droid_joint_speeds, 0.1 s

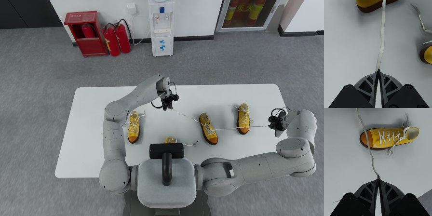R joints 75 -27 -122 -69 45 -21 46, 334 -630 188, 29 4 -96, 90 -36 26, 3. L joints 2 -79 12 -58 -30 26 -69, 492 -41 150, -8 -26 -96, -97 26 1, 3. Camera -129 1 1268, 49 2 -87, -1 -100 -2

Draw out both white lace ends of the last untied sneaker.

[-0.01, 0.02, 0.01, 0.06, 0.00, -0.04, 0.03, 1.00, -0.02, 0.02, 0.03, -0.02, -0.04, -0.01, 0.01, 1.00]
